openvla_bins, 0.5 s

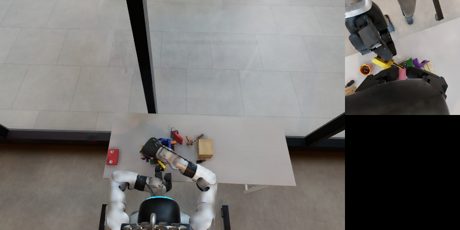R -93 197 958, -1 61 79, -93 -29 21, 11, tips -19 80 126, -19 96 121, -51 43 53. L -72 254 991, -20 -87 44, -3 46 89, 23, tips 19 66 126, 15 91 124, 47 33 51. Camera 1110, 2 -45 -89

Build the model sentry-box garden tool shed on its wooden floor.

128 127 127 128 129 132 0 128 128 128 128 128 128 128 128 128 128 128 128 128 128 128 0 128 128 128 128 128 128 128 128 128
